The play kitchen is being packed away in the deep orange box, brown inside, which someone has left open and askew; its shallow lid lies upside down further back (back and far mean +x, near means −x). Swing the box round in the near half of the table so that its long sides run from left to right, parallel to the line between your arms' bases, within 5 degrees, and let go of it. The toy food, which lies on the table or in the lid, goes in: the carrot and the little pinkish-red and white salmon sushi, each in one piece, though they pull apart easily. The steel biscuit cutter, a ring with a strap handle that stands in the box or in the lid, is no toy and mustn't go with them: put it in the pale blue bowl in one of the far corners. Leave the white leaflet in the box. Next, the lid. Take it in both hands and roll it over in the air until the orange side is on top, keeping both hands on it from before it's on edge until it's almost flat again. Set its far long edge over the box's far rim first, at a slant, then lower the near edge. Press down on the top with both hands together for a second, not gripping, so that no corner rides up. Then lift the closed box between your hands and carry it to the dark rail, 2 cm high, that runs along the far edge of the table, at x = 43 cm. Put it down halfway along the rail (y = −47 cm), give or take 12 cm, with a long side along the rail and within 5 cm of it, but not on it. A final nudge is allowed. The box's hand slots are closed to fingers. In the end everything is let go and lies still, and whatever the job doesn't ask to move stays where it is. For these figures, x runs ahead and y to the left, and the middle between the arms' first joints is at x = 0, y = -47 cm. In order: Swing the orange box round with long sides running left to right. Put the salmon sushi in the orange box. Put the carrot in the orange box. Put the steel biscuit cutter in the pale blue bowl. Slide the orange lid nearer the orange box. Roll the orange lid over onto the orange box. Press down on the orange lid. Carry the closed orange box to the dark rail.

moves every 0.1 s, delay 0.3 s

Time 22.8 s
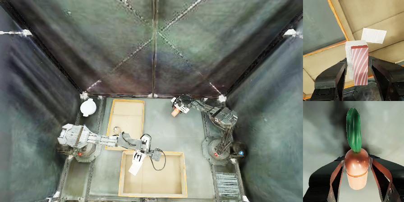C563 R552788371499600502572502430040 L483739279500600498467498406034

R503495496 L510569475
R503487496 L503574490
R503474497 L498568498
R501461499 L496559499
R499458502 L495547499
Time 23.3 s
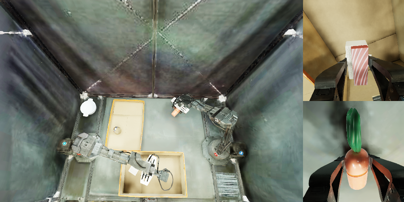C563 R552788370500600501572501430040 L492757259500600497465498406034

R498462502 L495539500
R498471502 L495531500
R498477502 L495527501
R498484502 L494519500501501502519
R498488502 L494514500501501502519
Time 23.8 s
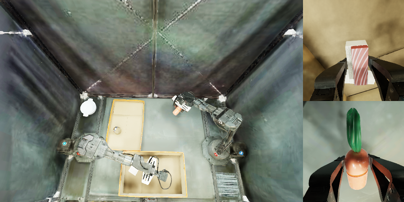C563 R553777369501600499572498430040 L493776259500600497466498406034

R498491502 L494510500501501502513
R498491502 L494509500
R499491502 L494509500
R499491502 L494509500
R499491502 L494509500
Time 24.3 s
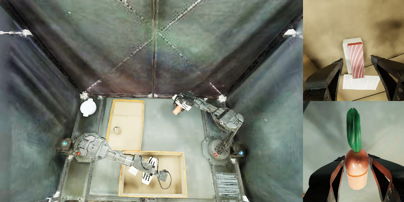C563 R553774369501600499572498430039 L493780258501600497466498406051

R498491501 L494508501
R499491502 L494508500
R499493501 L495496500
R499495501 L496485500
R499495501 L497465500500498501500
R499495501 L501444498500495498500
R499495501 L501425499499484497500
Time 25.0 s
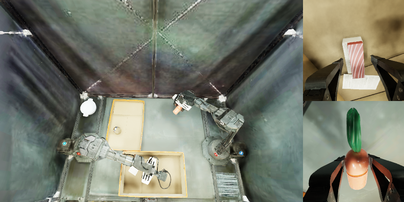C563 R553773370501600500572499430039 L492781259498600498466498406051

R499495501 L500416500499476497500
R499495501 L488421514500469498494
R499495501 L476429528500465498494
R499495501 L464452545500465498500
R499495501 L454474557500467499500
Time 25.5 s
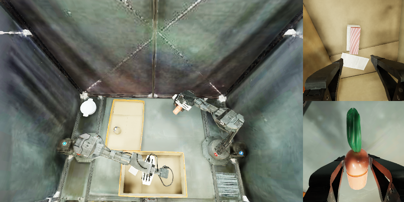C563 R553773370501600500572499430039 L490757259497600498487498401050

R499495501 L448492561500469500500
R499495501 L446498561500470500500
R499496501 L446501560500471500500
R499497501 L446503560500471500500
L446507560500470501500
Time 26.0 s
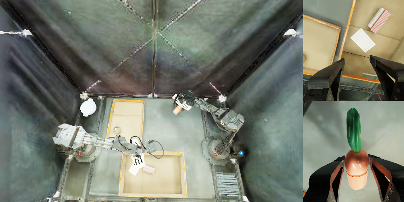C563 R553773370500600500572500430039 L474741280500600497538497408046

L446512559500470501500
L450517555500471502500
L453520552500473502500
L460521543500477502500
L465521537499480502500
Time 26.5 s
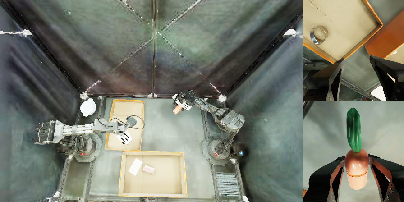C563 R553772370500600500572500430039 L451742307503600498576496435046

L473519526499486502500
L479516520499490502500
L486512512499494502500
L491510507499496502500
L494508503499498502500
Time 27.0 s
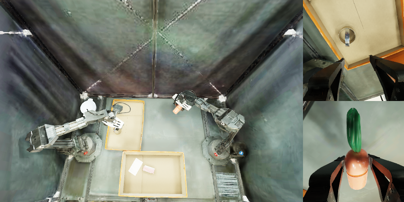C563 R552772370500600501572500430039 L436748324504600499593496462046

L496507501
L497506499
L498506499
L498506499
L498506499
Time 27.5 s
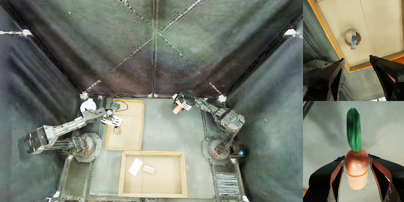C563 R552772370500600501572501430039 L433749327504600499594496467046

L498506499
L498506499
L498506499
L498506499
L498506499
L498506499
L499505500
L500503500
L500502500
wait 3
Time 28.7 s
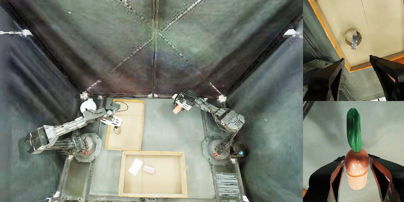C563 R552772370500600501572501430039 L433750327503600499594497467046

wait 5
R500490499500497500490 L499509500500503500500
R500479498500494500490 L498519499500505500500
R495469476500490500490 L498533499500508500500
R489464455500487500490 L497542500500510500500
R484467435500484500490 L498542500500507500500
R484473426499484499490 L499538500
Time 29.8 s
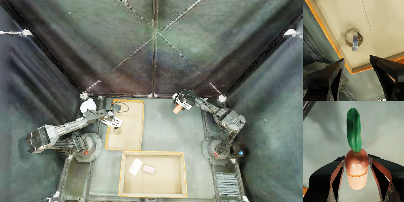C563 R552768369500600500574500433039 L433755327502600498593497463046

R486476424499485499490 L499527500
R488478425499485499490 L499519500
R488478425499485498490 L499511500500500500460
R487478425499485498490 L499505500500500500460
R487481424499485498490 L499502500500500500468
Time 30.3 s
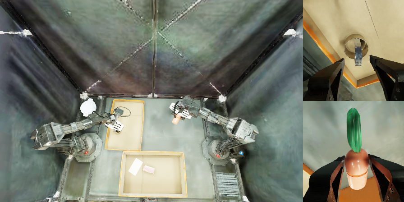C563 R544752342498600502588503452039 L432770327502600498590498456046

R485481425499484498490 L499501500500500500487
R483484424499484499490 L499500500500500500493
R483488423499484499490 L499500500500500500493
R483494422500484499490 L499493500500500500493
R482501422500484498490 L499486500
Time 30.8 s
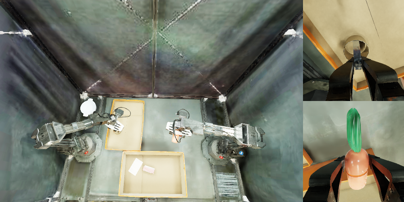C563 R538741309499600501597502474039 L432772327502600499590497456007

R481505422500484497490 L500474500
R481506423500485498490 L504464502
R482517425500484498490 L504465503
R483528427501483498490 L504468503
R487547447501489498490 L504476503
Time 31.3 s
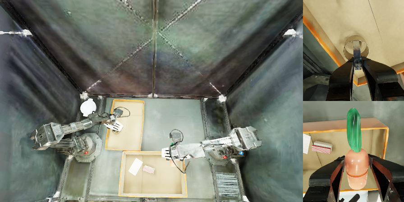C563 R530737274497600501600503499039 L431768326500600497590499456007

R491561465500496498490 L504481503
R495563486 L503488502
R500561498501501497490 L504491503
R503549501501501497490 L504493502
R505540501501500497490 L504494503
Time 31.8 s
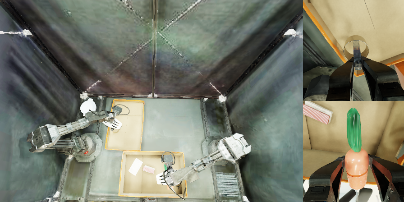C563 R523751250497600500599504516039 L431759326500600497590499456007

R505530501501500497490 L504494503
R505523501501500497490 L504494503
R505517501501500497490 L504494503
R506513501501500497490 L504494502
R506511502502500497490 L503494502
